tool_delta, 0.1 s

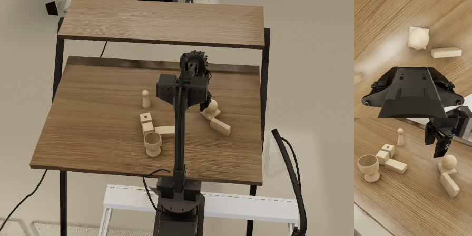R 46 1010 978, 0 100 -1, 74 -1 -68, 47. Camera 1091, -1 74 67, 100 1 0

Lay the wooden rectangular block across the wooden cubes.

R474492497501501516499
